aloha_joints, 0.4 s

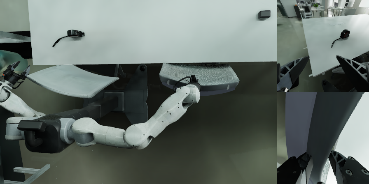R joints -70 10 40 -52 -12 -39 44, 226 -791 163, 11 -29 -95, 99 8 10, 29. L joints 100 -75 -140 -113 18 36 -82, 360 397 148, 76 -33 -56, -39 -92 2, 80. Camera 322 -642 1306, -12 18 -98, -1 -98 -18
[1.752, -1.305, -2.436, -1.969, 0.308, 0.630, -1.439, 1.00, -1.216, 0.173, 0.701, -0.913, -0.214, -0.674, 0.766, 0.36]

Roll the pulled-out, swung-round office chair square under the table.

[1.752, -1.305, -2.436, -1.969, 0.308, 0.630, -1.439, 1.00, -1.209, 0.132, 0.745, -0.846, -0.269, -0.720, 0.729, 0.00]
